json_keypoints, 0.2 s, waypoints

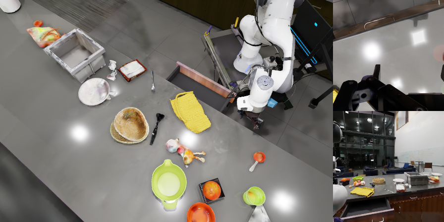R 262 507 137, -5 14 -99, -38 91 15, 88. Camera 809 853 1235, -11 -44 -89, -96 26 -2
{"arm": {"points": [267.1, 489.4, 256.1, 282.1, 457.3, 129.3, 241.1, 556.1, 145.6]}}

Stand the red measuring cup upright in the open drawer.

{"arm": {"points": [259.8, 550.0, 244.8, 277.6, 514.1, 119.4, 228.2, 609.6, 131.7]}}
